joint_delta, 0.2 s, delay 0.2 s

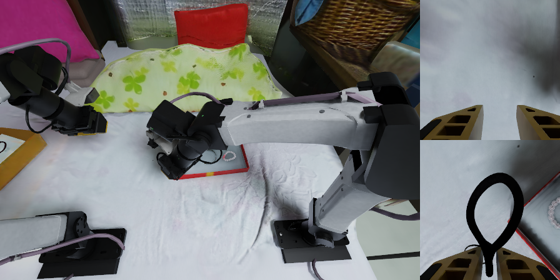R joints 65 101 76 -39 -4 17, 164 82 114, 10 43 -90, 77 -61 -20, 9. L joints 4 72 63 -63 12 3, 268 297 171, 32 -17 -93, -3 -99 17, 26. Camera -75 -1 556, 61 -6 -79, -5 -100 3

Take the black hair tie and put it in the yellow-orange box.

R451453392702454581491 L489454441572700527503
